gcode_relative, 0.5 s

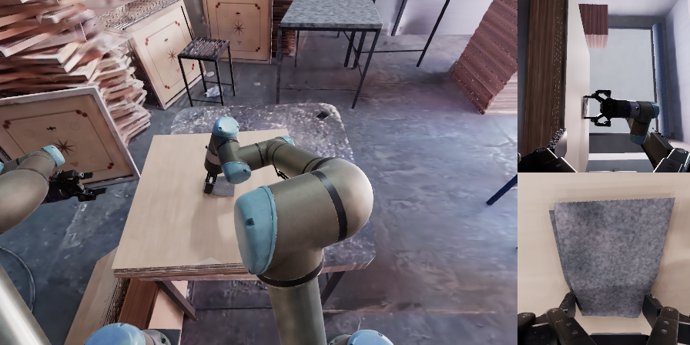R 553 170 92, 3 33 -94, -100 5 -2, 73. L 511 555 147, 23 -97 3, -1 3 100, 87. Camera -60 -54 895, 64 3 -77, 3 -100 -2

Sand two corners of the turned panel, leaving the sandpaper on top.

T1 G91 G1 X21.3 Y20.8 Z-0.4 A0.4 B-0.1 C-3.7 S61.3
T2 G91 G1 X0.0 Y0.0 Z0.0 A0.0 B0.0 C0.0 S87.6
